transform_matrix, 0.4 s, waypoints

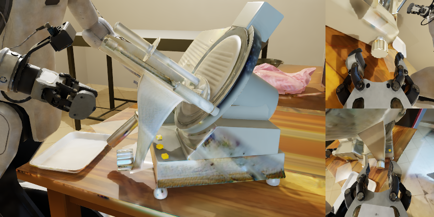R 390 -290 203, 80 45 -40, 42 -89 -16, 55. L 372 146 75, 33 -93 -18, -74 -37 56, 84. Camera 707 -825 387, -28 90 -32, 96 29 -1
right matrix: 0.430 0.421 0.799 0.390 0.044 -0.893 0.447 -0.290 0.902 -0.157 -0.402 0.203; gripper: 0.055
left matrix: 0.582 -0.744 0.328 0.372 0.047 -0.371 -0.927 0.146 0.812 0.555 -0.181 0.075; gripper: 0.084

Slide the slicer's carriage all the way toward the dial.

right matrix: 0.557 0.507 0.658 0.343 0.041 -0.808 0.588 -0.240 0.829 -0.301 -0.471 0.125; gripper: 0.052
left matrix: 0.583 -0.742 0.332 0.354 0.051 -0.374 -0.926 0.184 0.811 0.557 -0.180 0.093
